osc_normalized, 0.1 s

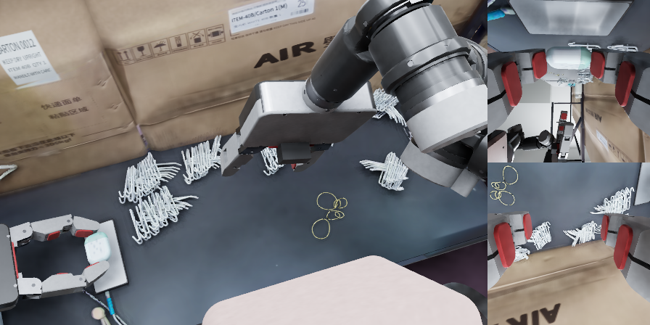R 350 -77 231, 16 17 -97, 17 97 20, 106. L 336 255 66, 5 -86 -50, 100 5 1, 55. Camera 82 36 897, 38 -11 -92, -29 -96 0

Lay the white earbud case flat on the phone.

[0.000, 0.000, 0.000, 0.000, 0.000, 0.000, -1.00, 0.001, 0.000, -0.007, 0.000, 0.000, 0.000, -0.01]
